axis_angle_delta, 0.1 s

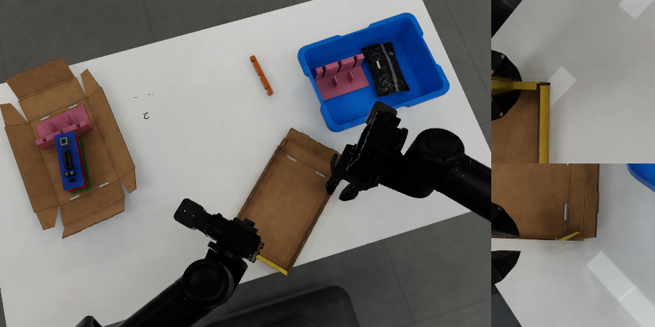R 311 -208 78, -19 20 -96, -70 -72 -1, 16. L 259 32 30, -5 -5 -100, 69 -73 1, 9. Camera 209 37 1024, 23 -7 -97, -29 -96 0

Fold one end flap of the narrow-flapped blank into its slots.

right position: -3.6 0.3 0.6; rotation: -0.15 -0.31 0.94 14.9; gripper: 1.0
left position: 0.6 0.3 0.2; rotation: 0.11 0.01 -0.99 3.4; gripper: 0.0
